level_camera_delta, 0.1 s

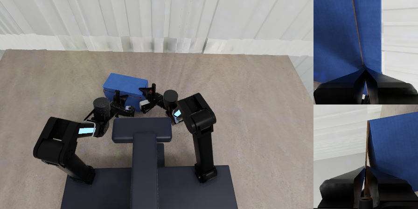R -72 771 521, -83 5 56, -5 99 -16, 3. L -147 783 487, 46 34 82, 17 -94 29, 0. Camera 945, 1 87 49, 100 -1 0

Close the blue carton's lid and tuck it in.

R494508493500496497497 L499496496502499500500
